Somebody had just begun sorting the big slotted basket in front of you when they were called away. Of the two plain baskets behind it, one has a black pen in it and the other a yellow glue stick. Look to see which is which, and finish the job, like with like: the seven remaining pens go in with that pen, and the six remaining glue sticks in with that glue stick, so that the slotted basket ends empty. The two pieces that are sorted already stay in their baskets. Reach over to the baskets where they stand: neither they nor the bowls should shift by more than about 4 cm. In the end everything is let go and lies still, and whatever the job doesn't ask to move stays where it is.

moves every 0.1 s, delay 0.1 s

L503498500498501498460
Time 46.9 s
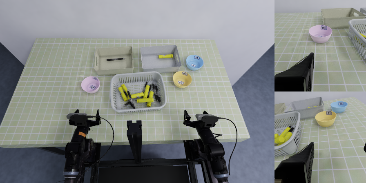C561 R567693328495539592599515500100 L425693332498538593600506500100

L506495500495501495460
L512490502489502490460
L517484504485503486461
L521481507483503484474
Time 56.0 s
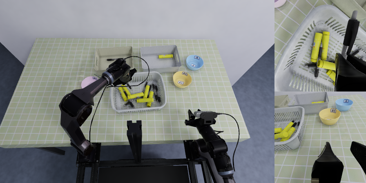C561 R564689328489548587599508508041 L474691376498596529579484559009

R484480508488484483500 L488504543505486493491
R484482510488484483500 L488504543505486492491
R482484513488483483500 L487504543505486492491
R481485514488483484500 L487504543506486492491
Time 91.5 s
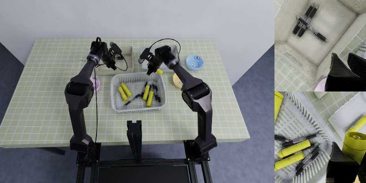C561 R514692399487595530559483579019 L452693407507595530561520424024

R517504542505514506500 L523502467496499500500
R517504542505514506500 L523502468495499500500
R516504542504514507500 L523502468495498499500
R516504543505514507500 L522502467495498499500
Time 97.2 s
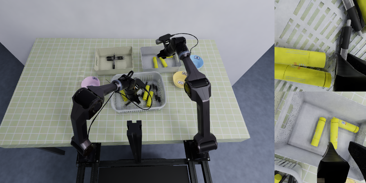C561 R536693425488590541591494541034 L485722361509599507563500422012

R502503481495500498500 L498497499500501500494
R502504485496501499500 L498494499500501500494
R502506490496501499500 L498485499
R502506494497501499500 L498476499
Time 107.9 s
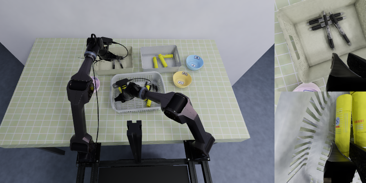C561 R471719362481595525590507542024 L446693418509593534596502471023

R502450500497500500490 L497502496500503504500
R503454499 L499502498500501503500
R503462498498499500490 L499502499
R503468498498499500490 L499503500
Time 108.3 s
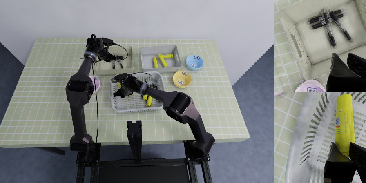C561 R471708363482596523591507542024 L445692417507594534595504468023

R502471498 L499503500
R502473498498499501490 L499503500
R501476498 L500503500
R501477498 L500502500
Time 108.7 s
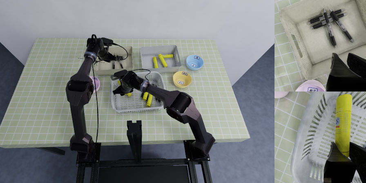C561 R472702364483596521591506542024 L445693417506594535594506467023

R501479497
R501479497499500501490
R501478497
R501479498
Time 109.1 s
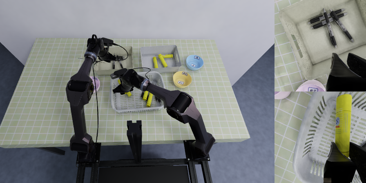C561 R472699364484597520591506542024 L445693417506594535594506467023

R501484498
R500487497
R500488497
R500488497
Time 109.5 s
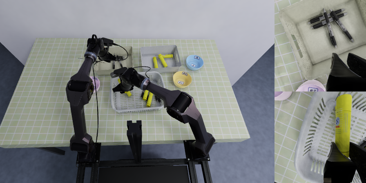C561 R473698364484597520591506541024 L445693417506594535594506467023

R500489498
R500491499
R500495500
hold
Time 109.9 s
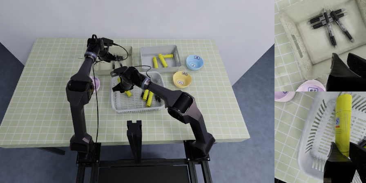C561 R472695363483597520591508542024 L445693417506594535594506467023

hold
hold
R503501505
R506501510
R513501521501502502490
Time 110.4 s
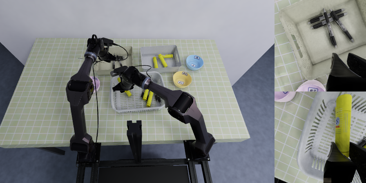C561 R473694364483596520590508542024 L445693417506594535594506467023

R518501529502503502490
R520502535502503503490
R521502536502503503490
R521503536502503503490
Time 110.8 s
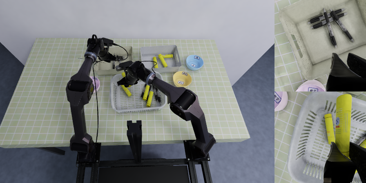C561 R479694373481596521592509539024 L445693417506594534594506467023

R519504536503503503490
R518505538503502504490
R518505538503502504490
R518505538502502503490
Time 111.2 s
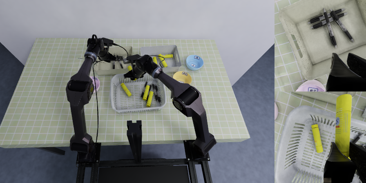C561 R487693384479595524593512536024 L445693417506594534594506467023

R519504538502503503490
R519504538502503503490
R520506537502503503490
R520506536502503503490
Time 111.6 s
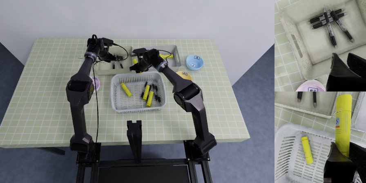C561 R494693397476593528593514533024 L445693417506594534594506467023

R520506536501503503490
R520507536501502503490
R520508535501502503490
R520512534501502503490
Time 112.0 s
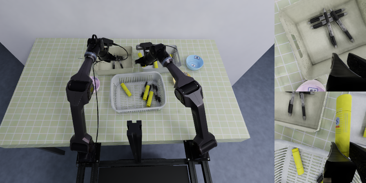C561 R502693409473591531594517530024 L445693417506594534594506467023

R519515534502503503490
R517521533502503503490
R515526532502503504490
R510532529502503504490
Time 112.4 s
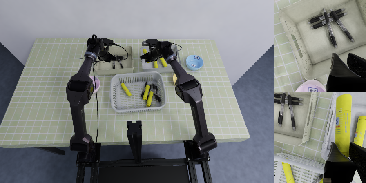C561 R509697420471590534594520527024 L445693417506594534594506467023

R507536527502503504490
R503537521502502503490
R500536516502502503490
R498531512501502502490
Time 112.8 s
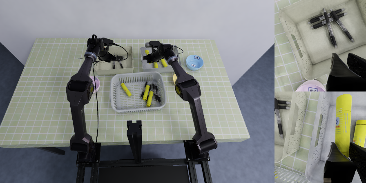C561 R512708427469588535594523525024 L445693417506594534594506467023

R497528508
R498523504
R498516504
R498510503
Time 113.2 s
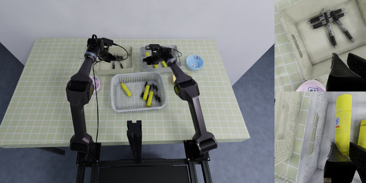C561 R512715429469588536594524524024 L445693417506594534594506467023

R498509502
R498508501500500501514
R499508501500500501512
R499508501500501501508
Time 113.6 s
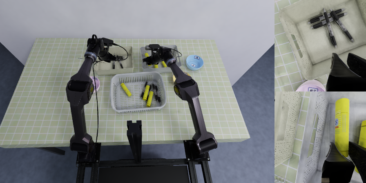C561 R511715429468588536594524524031 L445693417506594534594506467023

R500508501
R500507500
R500506500
R500505499
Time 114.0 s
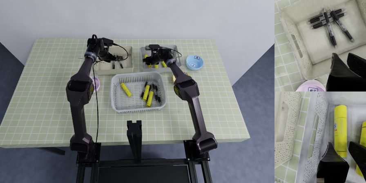C561 R511716429468587537594524524035 L445693417506594534594506467023

R500503499
R500495499
R500487498
R500474494501498499500
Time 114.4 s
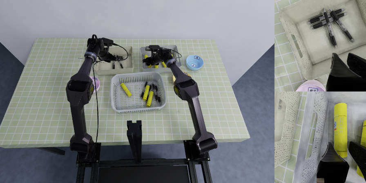C561 R511718429468587537594524523035 L445693417506594534594506467023

R499461491501497497500
R496453485501495495500
R492452479501494494500
R487458473500494493500
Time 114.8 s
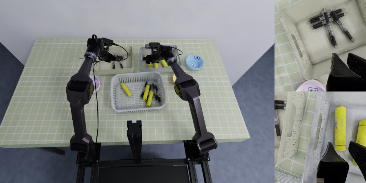C561 R511709427469588535594523525035 L445693417506594534594506467023

R483465469499494493500
R480474465498494493500
R479481462497494492500
R479489460497494492500
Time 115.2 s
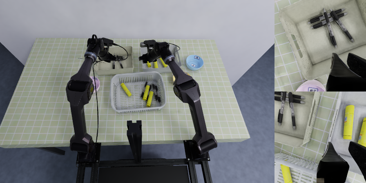C561 R505698418472590532593518532035 L445693417506594534594506467023

R479493461497494492500
R479495461498495492500
R478495462498495493500
R478495462499495493500
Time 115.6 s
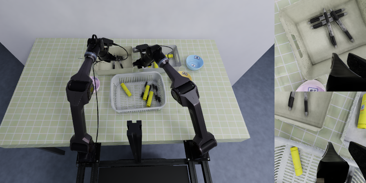C561 R496697406476593527592513537035 L445693417506594534594506467023

R479495462499494494500
R479495462499494494500
R479495463500494494500
R479497463500495494500
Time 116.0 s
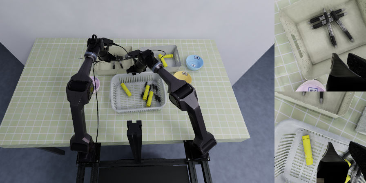C561 R488697394479595524590509543035 L445693417506594534594506467023

R479499463499495494500
R480504464498495493500
R483507468498495493500
R489506476499496495500
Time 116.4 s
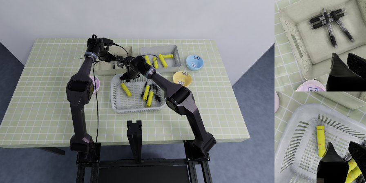C561 R479698382482596522587505549035 L445693417506594534594506467023

R494511483499497495500
R496514488499498495500
R496513491499498495500
R497511493499498496500
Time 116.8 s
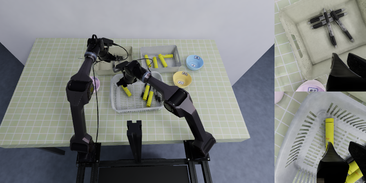C561 R476701376485597519585503552035 L445693417506594534594506467023

R498511495500498496500
R500509497500499497500
R500508498500499497500
R500509498500499497500
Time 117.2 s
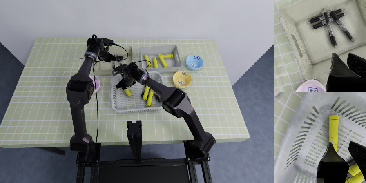C561 R475705375487598517585502553035 L445693417506594534594506467023

R500508499
R500507499
R500507500
R501505500
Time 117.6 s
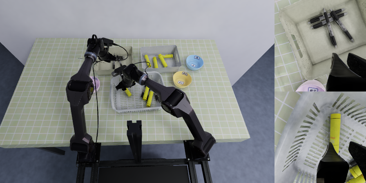C561 R475707374488598516585501553035 L445693417506594534594506467023

R501503500
hold
hold
hold
R501506501501499498505
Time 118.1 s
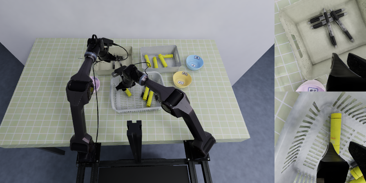C561 R475708374488598516585501553035 L445693417506594534594506467023

R500511502501499497505
R500520503501499497500
R499526504502499497500
R498526504502500498500
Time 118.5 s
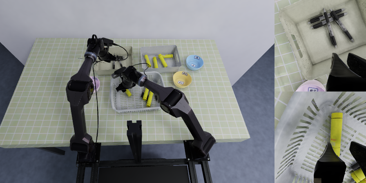C561 R475712375490598517584499554039 L445693417506594534594506467023

R498524504
R498519503
R498514503
R499509502
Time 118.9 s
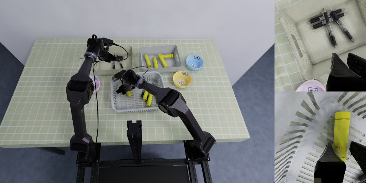C561 R474720376492598518584497554039 L445693417506594534594506467023

R499506501
R500504501
R501504500
R501503499500500498474
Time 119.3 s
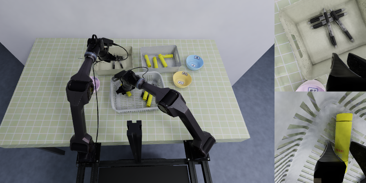C561 R474721376491598519584497554039 L445693417506594534594506467023

R502503499500500498474
R502502499500500498486
R502502500499500499491
R502498500499500499491
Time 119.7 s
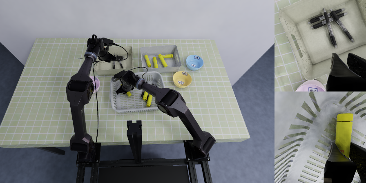C561 R473721376491598519584497554023 L445693417506594534594506467023

R502495500499500499491
R503486500
R503477500
R502466500501500501490
R502458501502499504490
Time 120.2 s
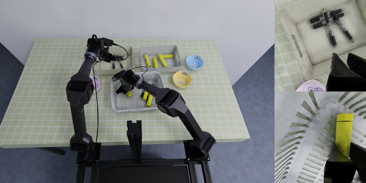C561 R474719376493598518584496554023 L445693417506594534594506467023

R502452501504499506490
R502449502504499506490
R503452500503499506490
R505457498502499505490
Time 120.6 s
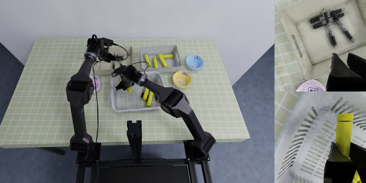C561 R474707376489597522584497554023 L445693417506594534594506467023

R503464499502499505490
R502471499502499504490
R501480499501499503490
R501485499
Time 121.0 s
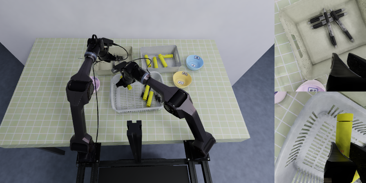C561 R475699376486596524584499555023 L445693417506594534594506467023

R501488499
R501489499
R501488500
R501489500
R500491500
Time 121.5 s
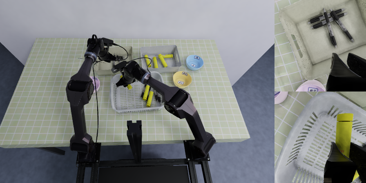C561 R475698376485596524584500555023 L445693417506594534594506467023

R499493500
R499496500
hold
hold
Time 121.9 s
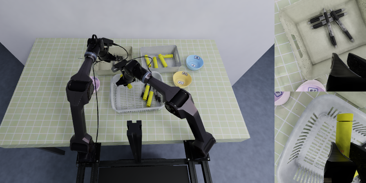C561 R475696376484596524583500555023 L445693417506594534594506467023

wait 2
R505500504500501500490
R509499508501502499490
R519499517502504498490
R527500523503505497490
R534500528503506496490
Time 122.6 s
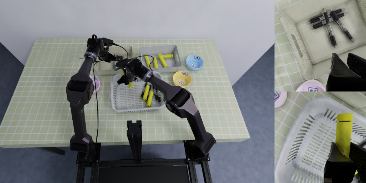C561 R478695379484596525585500553023 L445693417506594534594506467023

R537502530504506496490
R537503530504506495490
R536503529505506495490
R535502529505505496490
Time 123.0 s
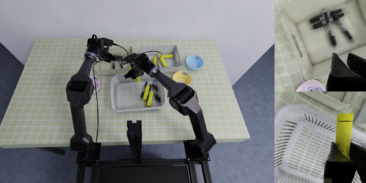C561 R489694388489595528588496546023 L445693417506594534594506467023

R535502530505505496490
R535502530505505496490
R535502531505506496490
R534502531506506496490
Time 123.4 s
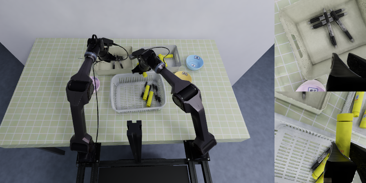C561 R501694397494594532591492540023 L445693417506594534594506467023

R533502532506505496490
R533503533506505496490
R533504533505505496490
R534504532505505496490
